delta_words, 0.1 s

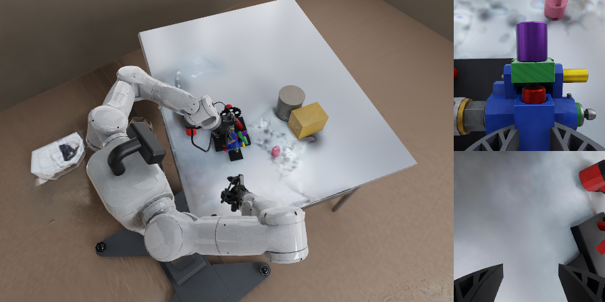R 11 1115 491, -40 62 67, 19 -66 72, 45. L 16 1060 681, 44 89 11, 23 1 -97, 25. Camera 1199, 0 86 51, 100 0 0

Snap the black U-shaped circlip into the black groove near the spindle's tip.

R left 5 down 3 near 11 tipnear 4 ccw 3 tipright 2 open 1 L close 25
